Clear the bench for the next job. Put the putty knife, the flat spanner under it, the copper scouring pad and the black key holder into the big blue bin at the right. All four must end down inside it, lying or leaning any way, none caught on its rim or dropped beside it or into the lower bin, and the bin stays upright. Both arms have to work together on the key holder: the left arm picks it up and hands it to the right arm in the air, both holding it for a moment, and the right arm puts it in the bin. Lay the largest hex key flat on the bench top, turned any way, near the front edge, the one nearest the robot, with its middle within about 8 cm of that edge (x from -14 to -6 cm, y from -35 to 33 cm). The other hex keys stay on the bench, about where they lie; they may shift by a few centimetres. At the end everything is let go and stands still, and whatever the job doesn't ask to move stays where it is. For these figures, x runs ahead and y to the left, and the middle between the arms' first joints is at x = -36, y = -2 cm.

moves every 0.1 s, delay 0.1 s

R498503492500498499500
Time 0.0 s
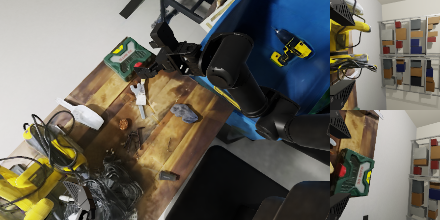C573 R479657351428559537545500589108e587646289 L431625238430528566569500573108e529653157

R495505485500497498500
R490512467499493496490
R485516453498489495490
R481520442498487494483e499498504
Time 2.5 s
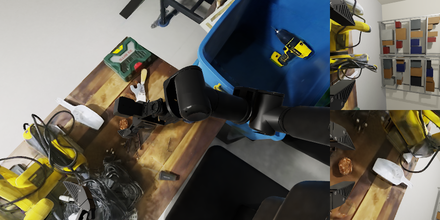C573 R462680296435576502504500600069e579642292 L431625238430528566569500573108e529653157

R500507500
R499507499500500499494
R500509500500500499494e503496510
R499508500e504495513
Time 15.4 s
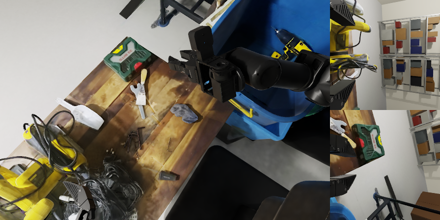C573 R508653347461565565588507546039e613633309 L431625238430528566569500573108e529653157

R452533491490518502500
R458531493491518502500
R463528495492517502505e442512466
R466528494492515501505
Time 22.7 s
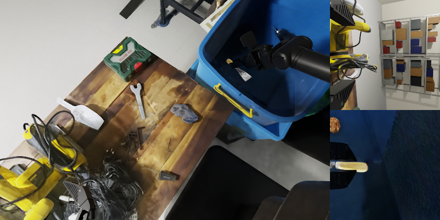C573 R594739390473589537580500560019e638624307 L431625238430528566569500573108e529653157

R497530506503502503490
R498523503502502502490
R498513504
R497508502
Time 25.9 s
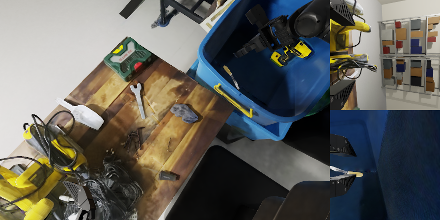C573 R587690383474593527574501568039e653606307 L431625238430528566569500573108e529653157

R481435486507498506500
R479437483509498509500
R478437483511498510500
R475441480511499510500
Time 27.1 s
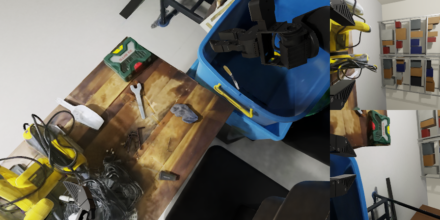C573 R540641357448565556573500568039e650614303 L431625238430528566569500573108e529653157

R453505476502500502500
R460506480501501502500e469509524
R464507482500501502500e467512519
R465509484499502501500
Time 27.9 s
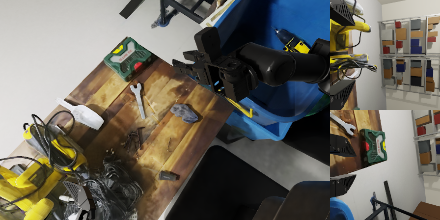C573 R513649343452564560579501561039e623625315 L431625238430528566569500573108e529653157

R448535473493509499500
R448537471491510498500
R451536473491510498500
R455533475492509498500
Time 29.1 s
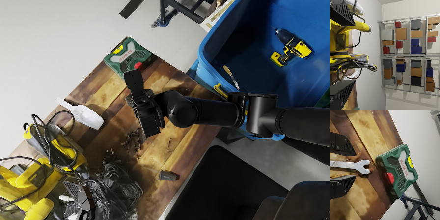C573 R477678323474579556593505536044e575642290 L431625238430528566569500573108e529653157

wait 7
R499504501
R499509501
R499517503
R499523503
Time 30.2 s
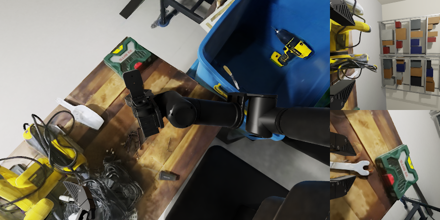C573 R475680324473578556593506536044e575642290 L431625238430528566569500573108e529653157

R501523503500500499495
R501519502500500499495e502498507
R500513502500500499495e501497509
R500507503
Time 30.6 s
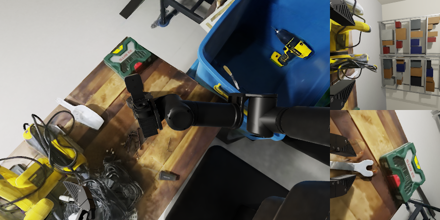C573 R475687325474579556593506536040e575642290 L431625238430528566569500573108e529653157

R500503501500500500461
R501502501500500500461
R501501501500500500472
R502501501500500500482
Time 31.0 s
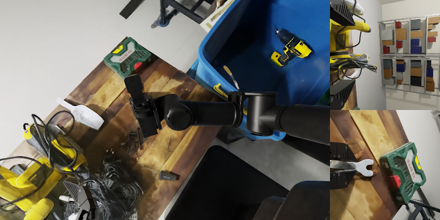C573 R474688325474579556593506536019e575642291 L431625238430528566569500573108e529653157

R502501501500500500482
R502501501500500499482
R502501501
R502501500
R501501500
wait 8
R502493500501499500490
R504484501
R508463504503497503490
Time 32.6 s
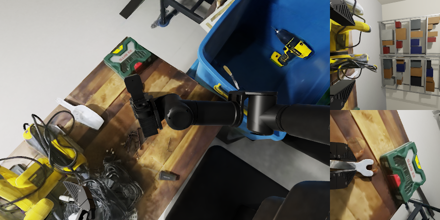C573 R476687325474579556593504537019e576641292 L431625238430528566569500573108e529653157

R513447508505495504490
R527445516507492504490
R538450521508489504490
R548456526509489504490
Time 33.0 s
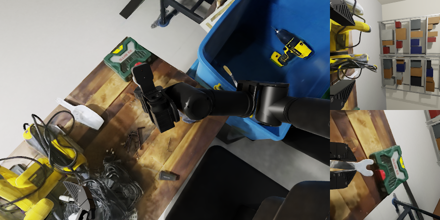C573 R486667330464573558588505548019e589639301 L431625238430528566569500573108e529653157

R549458526509489504490e564484527
R551461526508489503490e568476525
R552461526507489503490
R549467525506492502490
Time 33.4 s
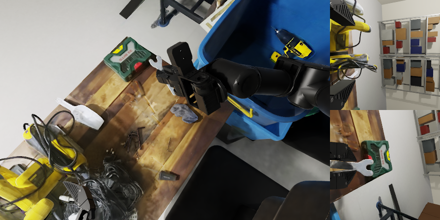C573 R503654338452566558579504561019e611632311 L431625238430528566569500573108e529653157

R546474523505494501490
R540482518503495500490
R536486516503497499490
R533490514502498499490
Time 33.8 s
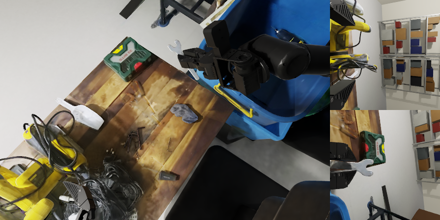C573 R519644346446563556573502568019e635616316 L431625238430528566569500573108e529653157

R533492514501498499490
R537493517499498498490
R542493519
R550495525499501497490e525502467
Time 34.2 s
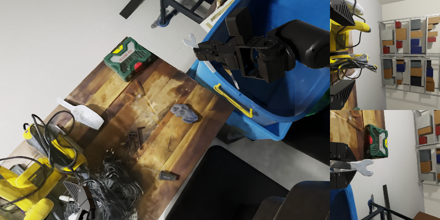C573 R535642353445565553570501572019e649611307 L431625238430528566569500573108e529653157

R557498526497501496490
R561501530496502495490
R564505531495502495490
R558519529493502493490
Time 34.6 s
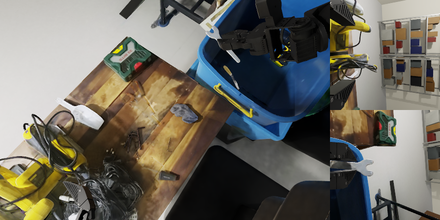C573 R554643361449571548569501572019e657611298 L431625238430528566569500573108e529653157

R555530528493503491490
R541545520491502490490
R531554516490502489490
R522562510489501489490
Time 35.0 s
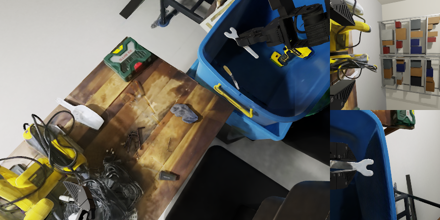C573 R574658371460582540571500570019e659608297 L431625238430528566569500573108e529653157

R519564508490502490490
R515565507491502492490
R512565507493502493490
R510565506495502495490
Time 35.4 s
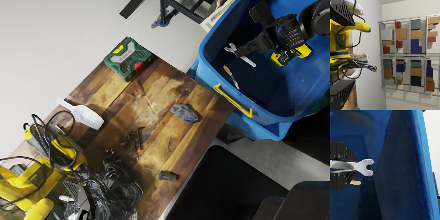C573 R581684374472591529573500568019e656606304 L431625238430528566569500573108e529653157

R508565505497502497490
R507566504499503499490e485525499
R504566503501504500490e483532493
R498566501502505503490
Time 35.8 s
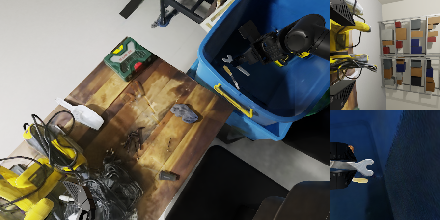C573 R586711377477593528576499565019e650612306 L431625238430528566569500573108e529653157

R497565501503504503490
R499560500503504503490
R498555501502503503490
R498542502502503502490
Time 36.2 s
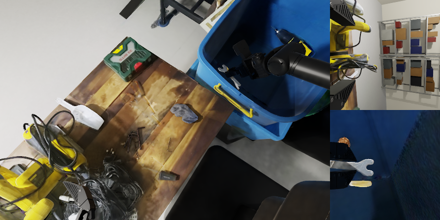C573 R586736378476591533580500560019e642624302 L431625238430528566569500573108e529653157

R497532502502502502490
R495520503
R497513502
R496504503501500501522
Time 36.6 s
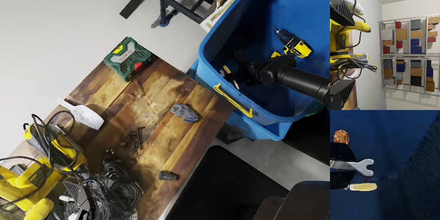C573 R587749378475590535582500558019e635631300 L431625238430528566569500573108e529653157

R497501502501500501522e497505496
R497499502501500500520
R498499501501501500508
R497498502
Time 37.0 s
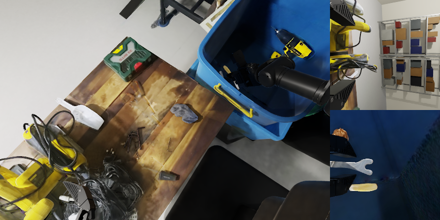C573 R587749378476590536582500557039e634632300 L431625238430528566569500573108e529653157

R496498502
R497498502
R497498502
R497498502
R497498502
R497498502
R498499502
R499499501
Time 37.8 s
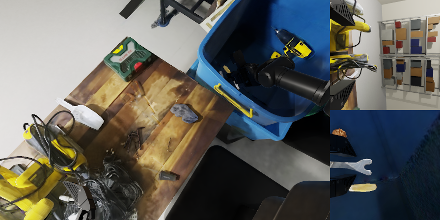C573 R586749378475590536582500557039e634632299 L431625238430528566569500573108e529653157

hold
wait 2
R500493499499499500500 L507504502500500498500
R499485499 L513508504499500497500
R500466501499497499500 L530518509498500493500
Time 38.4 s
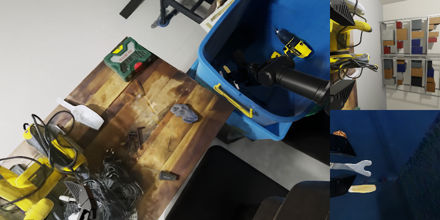C573 R585746378475590535582500558039e636630300 L433626239431530566568499573108e532654157

R500452499498496498500 L542526512498500490500e524499498
R500441501498495497500 L548528515498500489500e527498496
R499438499497495497500 L547529512497500489500
R499436499498495497500 L548528515498501489500
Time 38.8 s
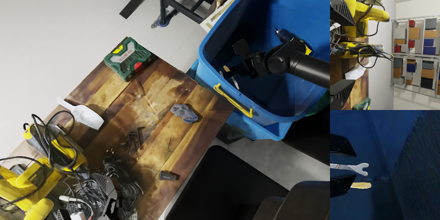C573 R585728377476592530579501561039e644622302 L447636243434540563567492574108e539653157

R498436499498495497500e515479505 L548528514498500489500
R497436498499496499500e512485501 L548529512497499488500
R493434501501497501500 L548529511497498487500
R493436498503497502500 L543530506496496487500
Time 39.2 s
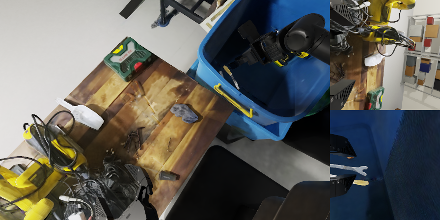C573 R584703375477594526575501566039e650614304 L466647248440552561563484576108e551651157

R490436498505497504500 L543531504496495487500
R489438495506497506500 L543532500495492486480
R487438495508498507500 L546533499495491484480
R486439494509499508500 L543533496494489483467e513493490
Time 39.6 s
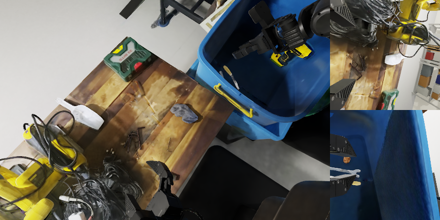C573 R579675373468589532572501569039e655611301 L485660248446568549548477584097e559648153

R484440493510499509500e512494485 L541532493493488483476e510494492
R485445494510499509500e513491486 L537529492493489485474
R488451493509498507500 L534525493494490487484
R491461495507499506500 L527520494495491489482e505497497
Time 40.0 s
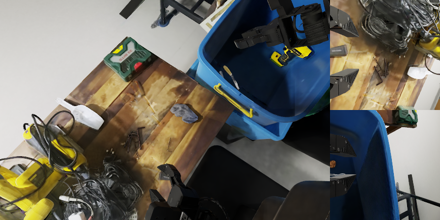C573 R573654370458581542571501570039e658610296 L497671245454581535530477593067e564646151

R492468496506499505500 L522517496496493491489e500499497
R494479497504500504500e506493495 L514511498498496495491
R496486498503500502500e507490497 L510506499499498497495
R500496498 L505504499e494502497
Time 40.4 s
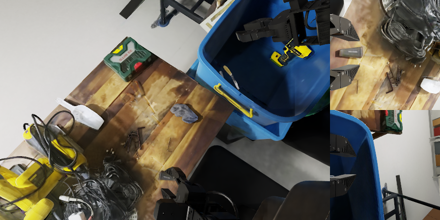C573 R570643369453574547571500571039e660609293 L504676243460587527519479596053e565645150

L502502500e492503497
hold
hold
hold
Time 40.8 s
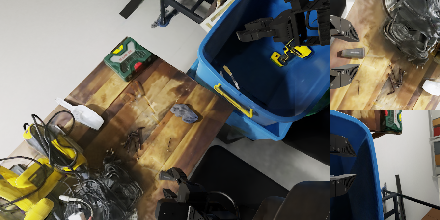C573 R570642369453574548571500571039e661608293 L505677243460588527518479596051e564645149

hold
L501503501
L501506501
L502513502499501498500
L504519502499501497500e484505494
L502521503499501498495e481505492
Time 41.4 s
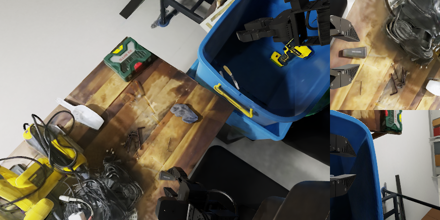C573 R570642369453574548571500571039e661608293 L506681244463589527518478596051e562645148

L502520503499502499495
L503515503500501498495
L502513501
L501509501e486503496
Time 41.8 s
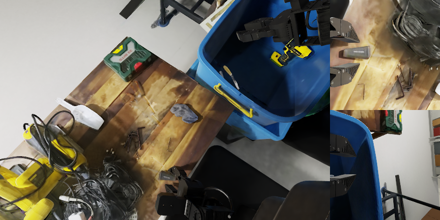C573 R570642369453574548571500571039e661608293 L507687245465590527519479596046e558647146

L501506500499501499500e484504495
L500502501499501500460
L499500501500500500460
L500500500500500500464
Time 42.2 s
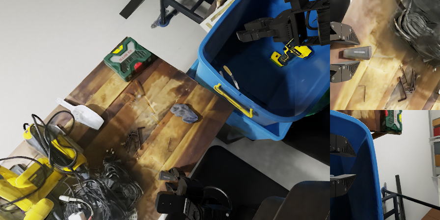C573 R570642369453574548571500571039e661608293 L507689246466590526519479596030e555647145

L500501500500500500478
L500501500500500500478
L500500500500500500478
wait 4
R494498496498498502500 L499492501501502502490
R488496492496496504500 L498484503502504503490
R476492483493493507500 L495466509505510506490
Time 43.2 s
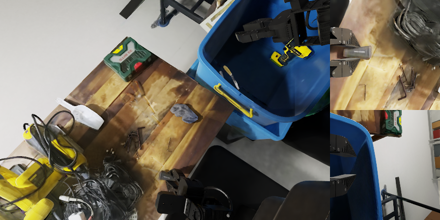C573 R568642367450574545569503572039e661608294 L507688246465590528521479595023e553648145

R466489475491490510500 L492453515508514508490
R459486471490487512500 L485451521510516511490
R457486470489487512500 L483456526510517512490
R455487468489487513500 L481461529510517512490
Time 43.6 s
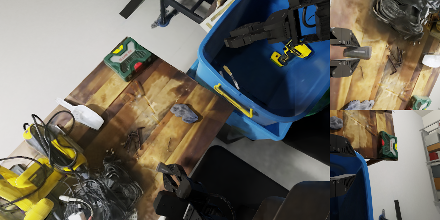C573 R551636354432569523552525582039e658607299 L504670254463580547547472584023e541650145

R455488465488487513500 L480463531511517512490
R455489462488487512500 L480465530511518513490
R454490461489486512500 L481466530510518513490
R455493459489486512500 L481467529509517512490
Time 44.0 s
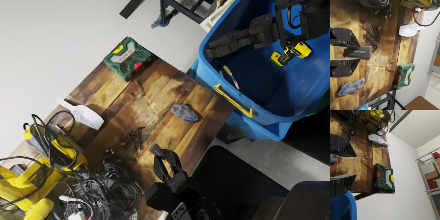C573 R535631340419559500532544584039e654608304 L499657265466568565569470567023e525651147

R456495459489487512500 L480467529510517512490
R457496457489488511500 L480467529510517512490
R457496457489488511500 L480468529509516512490
R458496457490488511500 L482470526508514511490
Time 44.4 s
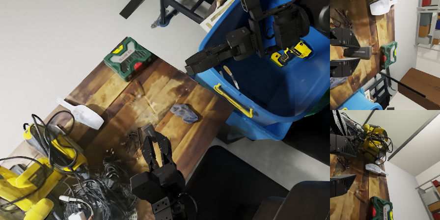C573 R517628322412542476507561579039e648610309 L493644278476552582587475542023e507648150

R459497458490488510500e473512516 L484474523507513509490
R465498464491489508505e473513514 L488480518506510507490
R470497471493491507505 L490484514505507506490
R477498479495494506500 L495490509503505504490
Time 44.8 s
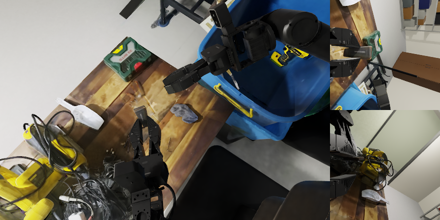C573 R502626306413525457486571569041e639614315 L488635286485542590596483524023e495643153

R482499483496495504500 L496494506501503502490
R488499490498497503500 L498497503
R492499495499499502500
R496500498
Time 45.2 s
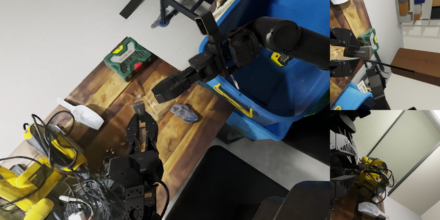C573 R496625300415518451478573565044e634617317 L486633288487540591597485520023e492641154

R498501500
R499501501
R499501501
R499501501
R499501501
R500501502
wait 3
R497501499
R494502497
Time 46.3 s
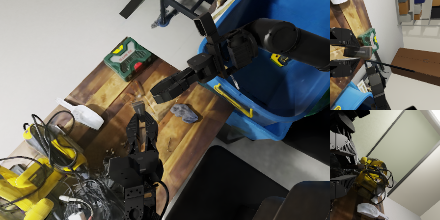C573 R495625300415518451478573564044e632618317 L486632288487540591597485520023e492641154

R486503493
R479503491
R478503489500499500494
R479502489500499500494
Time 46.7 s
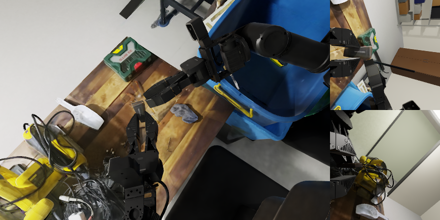C573 R489627297415518451478573564043e628620317 L486632288487540591597485520023e492641154

R483501491500499500494
R486501492
R491501496
R494501496
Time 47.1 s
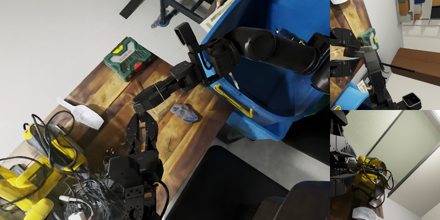C573 R483628294415518450478573564037e622623318 L486632288487540591597485520023e492641154

R497501498500500500463
R499501499500500500463
R500501500500500500474
R500500499500500500490
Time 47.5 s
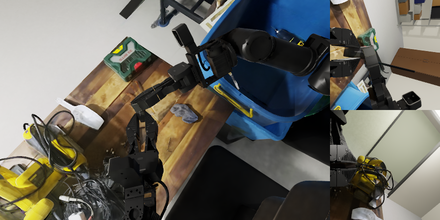C573 R482628293415518450477573564011e620624318 L486632288488540591597485520023e492641154

R500500499499500500490
R500500500499500500490
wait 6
L501501499500500500530
L501501499500500500530
L501501499500500500527
L500501499500500500512
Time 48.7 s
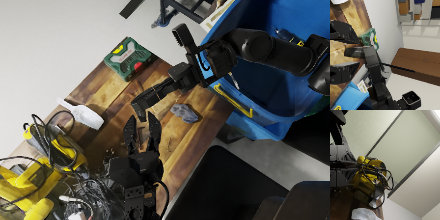C573 R482628293415517450478574564011e620624318 L486633288487540591597485520049e492641153

L502506494
L504510490
L501516476500498501500
L496519465501495502500
